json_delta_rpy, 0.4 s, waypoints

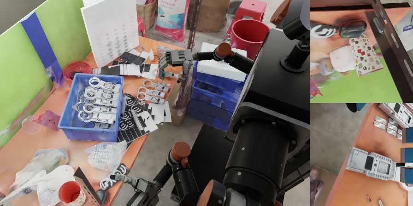R 461 -245 39, -3 16 -99, -100 6 4, 68, tips -100 -54 142, -119 -140 144, -90 -154 141, -63 -170 138. L 386 485 148, 94 2 -33, -13 95 -30, 144, tips -105 35 147, -157 205 127, -127 222 126, -95 234 127. Camera 128 617 1039, 28 -53 -80, -88 -47 0

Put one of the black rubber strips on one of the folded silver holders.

{"right": {"position": {"x": -0.3, "y": -0.2, "z": 7.8}, "rotation": {"roll": 0.0, "pitch": 0.0, "yaw": 0.1}, "grip": 0.49, "thumb": {"thumb_x": -0.7, "thumb_y": 0.1, "thumb_z": 0.1}, "index": {"index_x": 0.6, "index_y": 0.8, "index_z": -0.1}, "middle": {"middle_x": 0.3, "middle_y": 0.5, "middle_z": -0.1}, "ring": {"ring_x": 0.1, "ring_y": 0.2, "ring_z": 0.0}}, "left": {"thumb": {"thumb_x": 0.0, "thumb_y": 0.2, "thumb_z": 0.0}, "index": {"index_x": -0.2, "index_y": 0.3, "index_z": -0.2}}}
